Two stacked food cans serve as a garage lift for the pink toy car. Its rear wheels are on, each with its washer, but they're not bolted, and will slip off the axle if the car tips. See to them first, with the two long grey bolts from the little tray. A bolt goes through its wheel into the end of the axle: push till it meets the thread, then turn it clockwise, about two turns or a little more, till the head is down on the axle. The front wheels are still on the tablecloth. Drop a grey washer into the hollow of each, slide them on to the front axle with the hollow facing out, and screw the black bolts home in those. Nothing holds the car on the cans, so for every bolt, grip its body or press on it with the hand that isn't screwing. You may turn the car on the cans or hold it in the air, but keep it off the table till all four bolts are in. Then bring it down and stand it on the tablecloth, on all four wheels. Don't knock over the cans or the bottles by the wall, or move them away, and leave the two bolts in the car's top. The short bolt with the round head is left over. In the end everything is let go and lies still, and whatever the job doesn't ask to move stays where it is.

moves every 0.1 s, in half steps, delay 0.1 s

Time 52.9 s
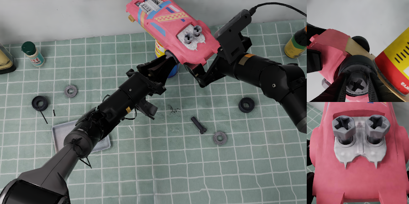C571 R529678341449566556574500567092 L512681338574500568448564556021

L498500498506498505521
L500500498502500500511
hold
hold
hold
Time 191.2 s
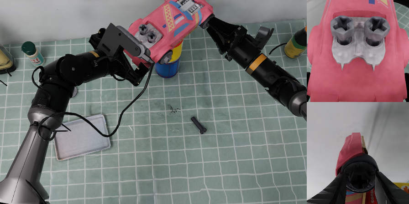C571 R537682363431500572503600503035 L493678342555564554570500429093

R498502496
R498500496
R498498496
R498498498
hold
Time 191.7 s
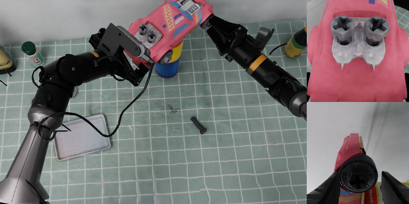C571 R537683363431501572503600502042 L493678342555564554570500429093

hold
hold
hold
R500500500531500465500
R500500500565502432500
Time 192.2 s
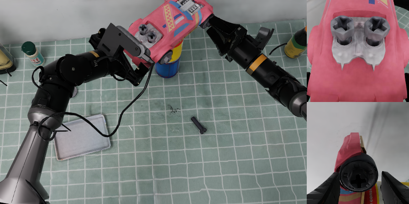C571 R537683363431501572506600504042 L493678342555564554570500429093

R500498500589502406500
R500498500598502397500
R500498502567502430500
R498498504535502465500
R500500504511500491495
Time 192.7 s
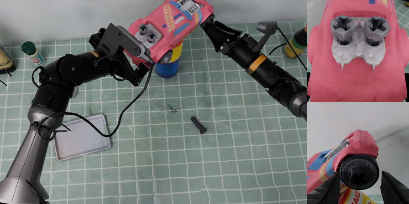C571 R537683363431502572555567550042 L493678342555564554570500429093

R502500504502500500495
R502498504502502502495
R500498504502500502495
R500500504500500502495
R502500504500500504495
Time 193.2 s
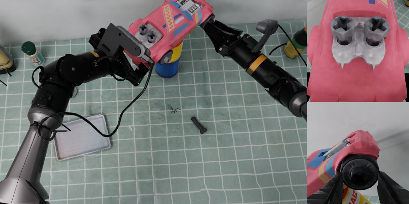C571 R537683363431502572557564552034 L493678342555564554570500429093

R500498504500500504495
R500496502500500504495
R500494502502500502495
R500494502502500502495
R500496500500500502495
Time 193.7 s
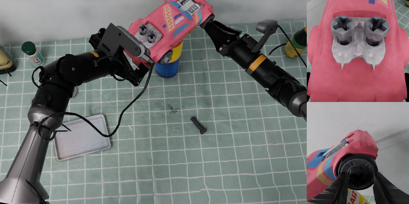C571 R537683363431502572556565552025 L493678342555564554570500429093

R500500500500500500495
R500500500500500500495
R500500500500500500495
R500502500500500500495
R500502500500500500495
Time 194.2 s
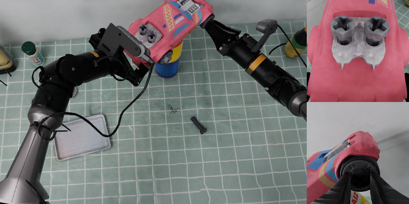C571 R536682363431501572555565552020 L493678342555564554570500429093

R500502500500500500495
R500502500467500533508
R500500500436498566500
R500502500409498596500
R502502500400498603500
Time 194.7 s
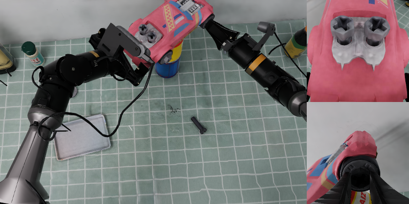C571 R536682363430501572535588533020 L493678342555564554570500429093

R502502500429498574500
R502502500458500540508
R502502500481500514522
R504504500491502505522
R504502500496502500513
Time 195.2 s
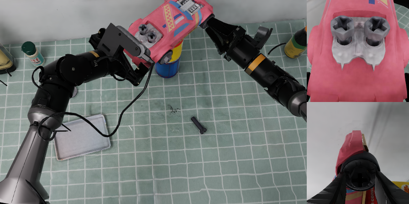C571 R536682363430500572504600504035 L493678342555564554570500429093

hold
hold
hold
hold
hold
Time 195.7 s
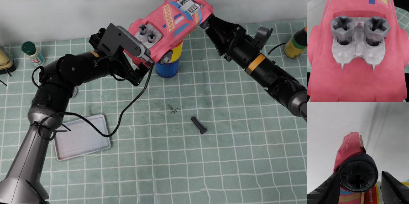C571 R536683363431501572504600502042 L493678342555564554570500429093

hold
hold
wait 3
R520502482 L500500500500500500507
R539502466498502500500
R551504449504514480500 L509500491500486500500
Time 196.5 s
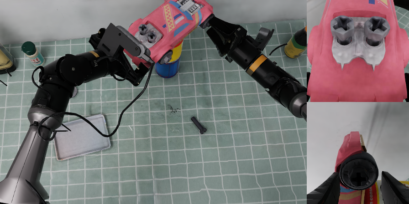C571 R538683362431502572505600502042 L493678342555564554570500429093

R552504439512524463500 L518500482500472500500
R544512438513530445500 L528500477500458500500
R542524442510532435500 L532500477500454498500
R542538436503528428500 L534498479502452498500
R547548428497524425500 L536498481502450498500
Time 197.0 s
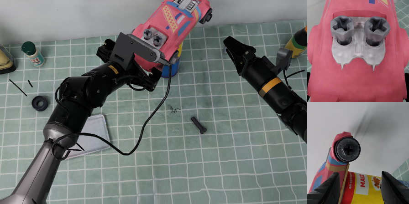C571 R549685347449519584541591504042 L498678338540565565585500448093

R563554424491518425500 L538500485502450498500
R574554421489514425500 L537500487502450498500
R590550416485510424518 L537500491502450498500
R601548413481506424518 L536500497502448498500
R605544405477500424510 L536498501502450498500
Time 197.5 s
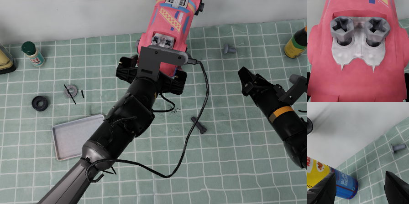C571 R564694330474546585582558494059 L506678334515565574598500480093

R610540402473498425500 L534498503502450498500
R604534401472494431500 L528498505502460500500
R597528405474494437500 L522498504502468500500
R580522417477490448500 L512500505504482500500
R565518426478490458500 L505500507504492500500
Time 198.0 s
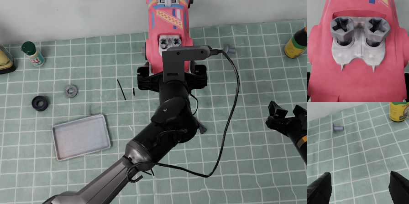C571 R585698311498565576599513491060 L512678333496565575600500506093

R541514444483490472500 L501500506
R526512456486492483500 L499500506
R512510475491494491500 L501498508
R503506488496498498500 L501500508
R477476506500494504540 L499500506502498500514
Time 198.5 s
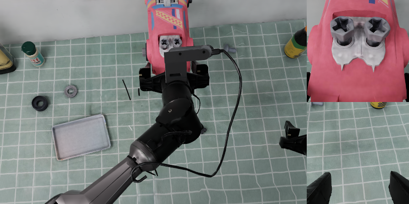C571 R591700303503571570600499496060 L512678334495565576600500506093

R454446518501490508540 L500498504502498500507
R425406527503486510526 L501490492500500500505
R411380532505486513507 L502480478
R403374531503490512500 L503470466
R399378531501494510500 L504460460
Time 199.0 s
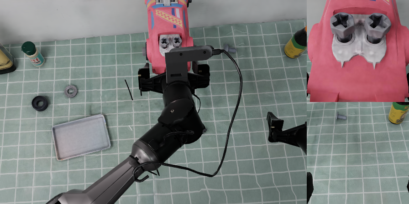C571 R579684306493569572600505505099 L512679333493565576600502507099

R392392538499500508500 L491454447496502498500
R385404543497504506500 L478452438492502497500
R373428550498506502500 L433486442476508494500
R362450553498508498500 L396522452463512490500
R355482551501508492500 L371548466459514484500
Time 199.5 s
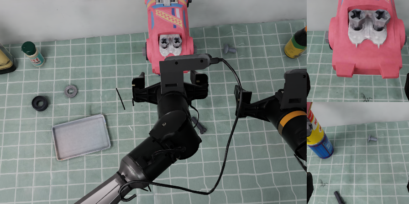C571 R554664315488569572599509507099 L507672323496570572600500505099

R351502546503508490500 L366556475462512478500
R358522537505504490500 L380564499467508483500
R365532529507504491500 L391572522471506489500
R386532519507502491500 L400580543470504497500
R403530511509502493500 L403588553470502501500
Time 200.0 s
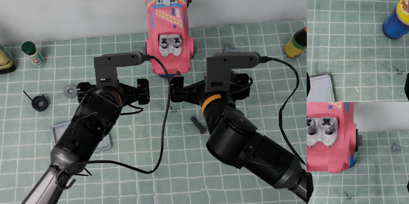C571 R525666322494568573600503505099 L479685322504586550600494503099

R429522505507502495500 L406598555467502505495
R447516503506502497500 L407598552467502505495
R470508503 L407600546467504505494
R486504503 L408600540466504503494
R494500503 L415594530468504501494
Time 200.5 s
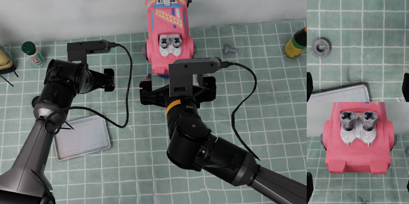C571 R512670323495565576600500506099 L456709334498597526600501504090

R496500504 L424588521470504499494
R496502504 L439572512476502498494
R496502504 L449560507480502496494
R496502502 L464542503486502495494
L474530502490502495494
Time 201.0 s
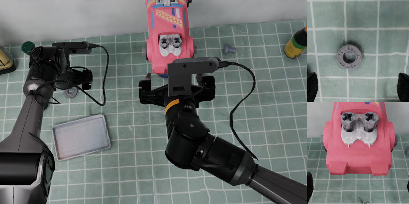C571 R512670323496565576600499506099 L443724337497599510600503502081

L488514499494502495494
L498504500498500496494
L502498500500500496494
L504496500501500494494
L504496500501500494494
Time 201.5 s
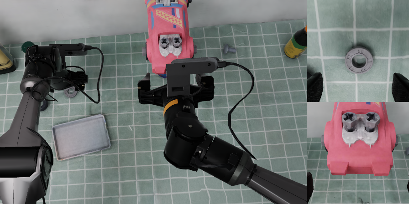C571 R512670323496565576600499506099 L440727337497600507600503501070

L504496500500500496494
L502498500500500496494
L502498500500500498494
L500498500500500498494
L500498500500500500494
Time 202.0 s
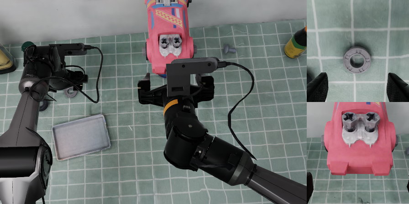C571 R512670323496565576600499506099 L440727337499600507600501501058

hold
hold
hold
hold
R500508516500502500500
R501518532500504500500
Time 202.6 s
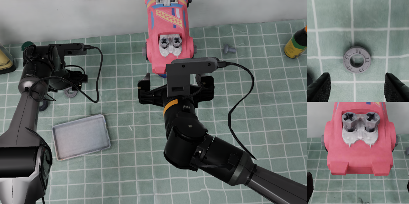C571 R512670323496565576600499506099 L440727337499600507600500501055

R498526538
R502526538
R497520534
R496512524
R496510520
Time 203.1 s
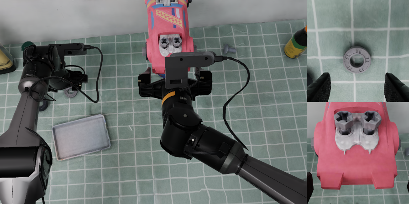C571 R512675329499565576600497503099 L440727337499600507600500501055

R496508518
R496510520
R496510520
R496510520
R496508520
